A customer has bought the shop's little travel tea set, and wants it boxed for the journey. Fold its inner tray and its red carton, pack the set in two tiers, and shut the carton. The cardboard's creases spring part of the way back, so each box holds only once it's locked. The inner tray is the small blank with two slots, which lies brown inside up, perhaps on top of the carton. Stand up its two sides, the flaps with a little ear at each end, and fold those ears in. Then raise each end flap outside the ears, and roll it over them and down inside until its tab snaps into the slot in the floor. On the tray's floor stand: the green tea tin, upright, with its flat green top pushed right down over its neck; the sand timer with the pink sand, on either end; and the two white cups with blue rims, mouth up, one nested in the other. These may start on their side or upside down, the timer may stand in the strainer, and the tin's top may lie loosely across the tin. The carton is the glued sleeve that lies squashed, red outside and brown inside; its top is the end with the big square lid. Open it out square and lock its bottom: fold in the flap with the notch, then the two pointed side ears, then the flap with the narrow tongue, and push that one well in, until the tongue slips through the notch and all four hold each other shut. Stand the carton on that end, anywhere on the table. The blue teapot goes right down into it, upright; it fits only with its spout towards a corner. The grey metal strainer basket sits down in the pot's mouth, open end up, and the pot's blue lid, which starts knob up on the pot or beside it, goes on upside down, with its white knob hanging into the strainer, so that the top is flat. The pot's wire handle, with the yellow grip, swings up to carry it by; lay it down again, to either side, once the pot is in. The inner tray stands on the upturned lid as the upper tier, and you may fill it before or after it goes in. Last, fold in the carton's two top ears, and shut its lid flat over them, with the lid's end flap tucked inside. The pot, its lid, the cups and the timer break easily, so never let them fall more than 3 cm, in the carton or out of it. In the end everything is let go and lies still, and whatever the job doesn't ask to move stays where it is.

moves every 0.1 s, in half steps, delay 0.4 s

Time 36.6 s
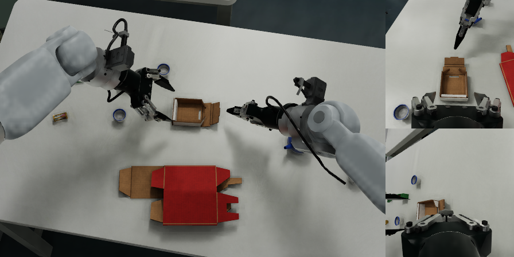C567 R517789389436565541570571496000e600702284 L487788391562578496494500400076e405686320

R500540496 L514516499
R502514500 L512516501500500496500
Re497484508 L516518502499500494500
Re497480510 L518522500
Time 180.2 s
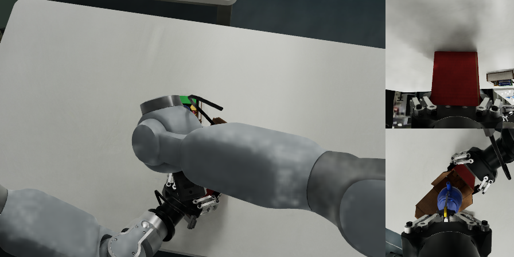C567 R506749352523592532405529486007e554629290 L508781351555541573420501560079e400691318

R506562495497500506494e539562528
R503566494495500513494
R502558496495500515494
R508546495497502510494
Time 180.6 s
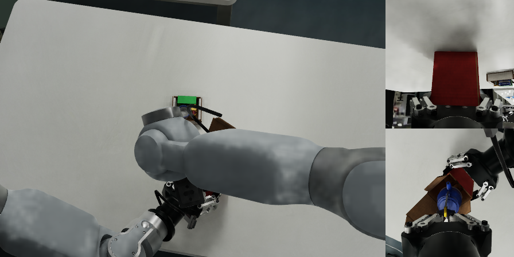C567 R505758352522592533405528486007e558638296 L508781351555541573420501560079e400691318

R507540493497502506494e529540509
R503534494e527540509
R501530494498500504494
R500522498498500504494
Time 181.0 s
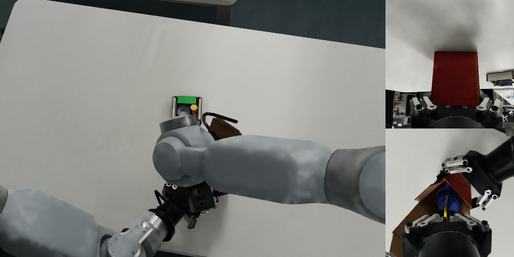C567 R505769352514594531403520485007e564648300 L508781351555541573420501560079e400691318

R504518498498500504494
R504516496
R506516497
R502518496
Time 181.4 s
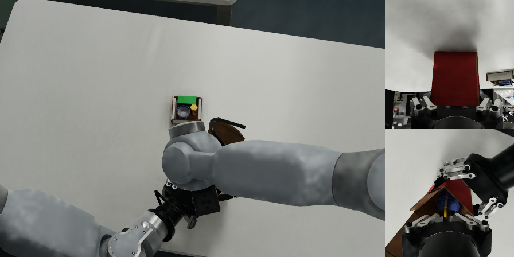C567 R506775351512595530403517485007e568654301 L508781351555541573420501560079e400691318

R502520496
R502512498
R502506500e506512501
Re508510501
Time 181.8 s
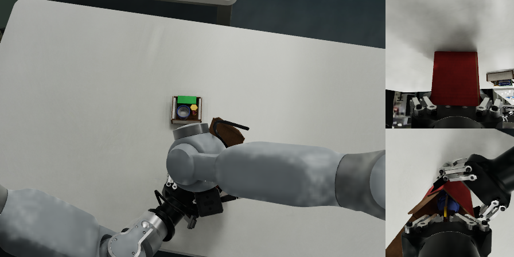C567 R506778351510595530402515485007e569655301 L508781351555541573420501560079e400691318

hold
hold
hold
hold
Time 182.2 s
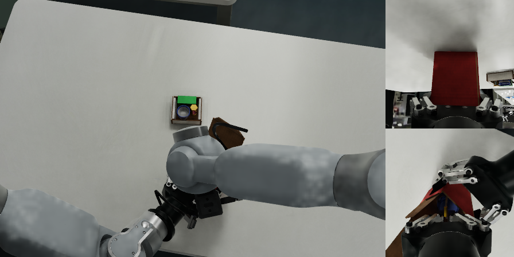C567 R506779351510595530402515485007e569657302 L508781351555541573420501560079e400691318

R502500500500500500514
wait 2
R500500498500500500496
R512502499501500490493
R526506501502500482494
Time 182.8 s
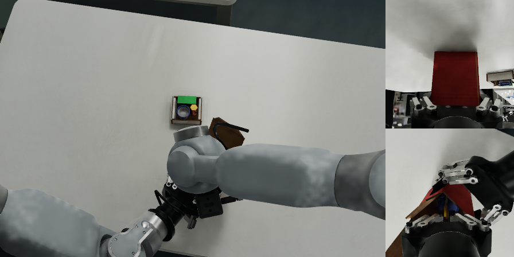C567 R506779351510595530402515485011e570658302 L508781351555541573420501560079e400691318

R526512503502500480500e473512517
R526514503504502480500e477520516
R506496495501500490500
R489476489
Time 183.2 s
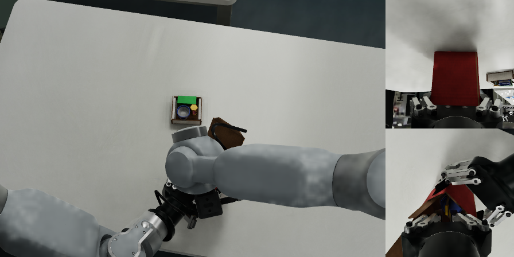C567 R508780351514594530403520485013e569658303 L508781351555541573420501560079e400691318

R482442484
R475424474
R469414475e502460482
R469414475e498458480
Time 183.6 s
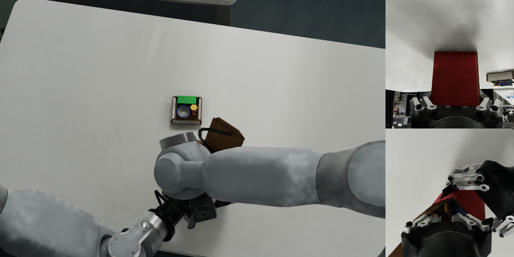C567 R511780351524592531406530486012e565659305 L508781351555541573420501560079e400691318

R467448493499514506500
R465480515497528512500
R468500527493534515500
R468502527493536515500
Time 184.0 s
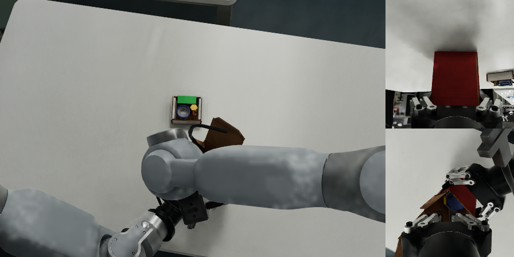C567 R507766346525592531406530486012e565652302 L508781351555541573420501560079e400691318

R467500529494536517500
R467500527494534517500e479508510
R469500529493536515500e477506510
R471500529493536515500
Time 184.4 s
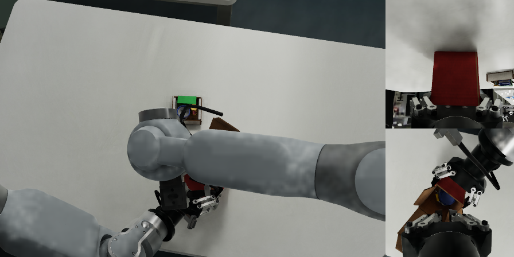C567 R501761348522595523402522503012e562651302 L508781351555541573420501560079e400691318

R471500529493536515500
R469500529493536515500
R467500527493534515500
R468500527494536517500
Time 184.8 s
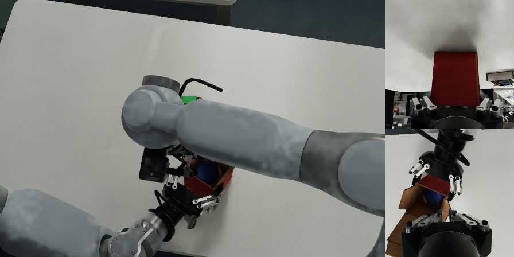C567 R494761352516598513404512527012e558654305 L508781351555541573420501560079e400691318

R468500527494536517500
R468500527493534515500
R470504527491534515500
R475506529492536517500
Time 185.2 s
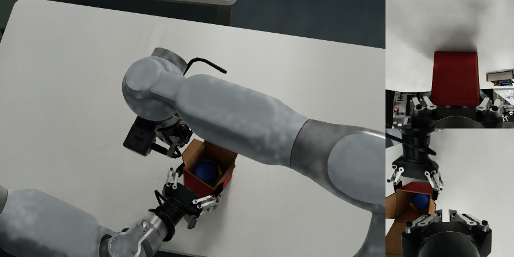C567 R488761357507600505413504550012e556658307 L508781351555541573420501560079e400691318

R489512535494536517500
R498516536493536515500e507524505
R514524541493536515500e514530503
R525532546493536515500
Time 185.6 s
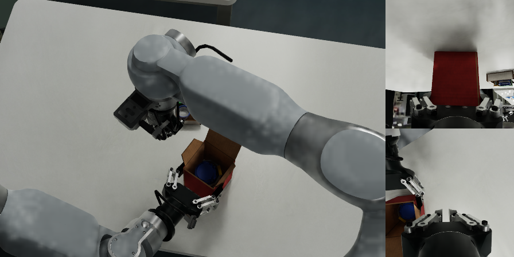C567 R482762362497600499428498570012e555663309 L508781351555541573420501560079e400691318

R535538547491538515500
R533536547491536515500
R533536547494536517500
R535536547494536517500
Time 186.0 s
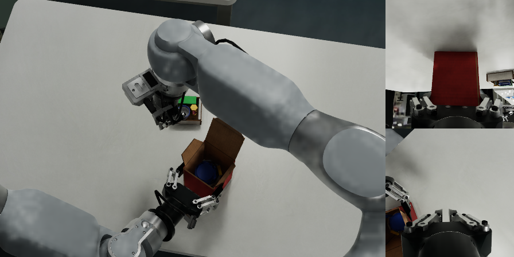C567 R482765369485599497448495585012e557669310 L508781351555541573420501560079e400691318

R540538538493534515500
R537534531493530513500
R530526519495524509500
R523522512497518506500
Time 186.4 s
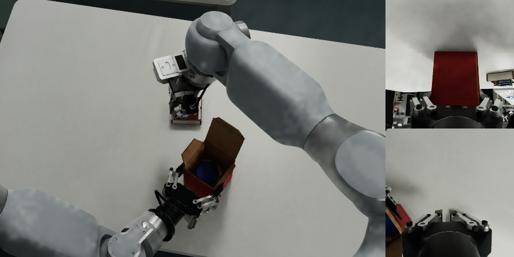C567 R488772378473596497472495596012e562678310 L508781351555541573420501560079e400691318

R519518506497514506500
R520516502497512506500
R518512502498510504500
R514510503498508502500
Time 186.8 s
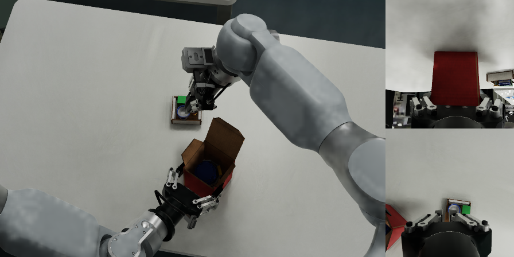C567 R495779384465593499492498600012e567685309 L508781351555541573420501560079e400691318

R508510499498506502500
R508510501498506504500e514518495
R512510503498506504500e515518492
R508510499
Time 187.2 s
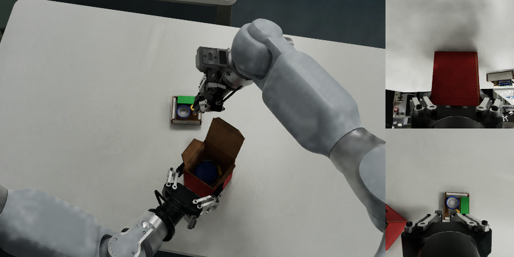C567 R499781384462592500499499600012e570687307 L508781351555541573420501560079e400691318

R504504500
hold
hold
hold
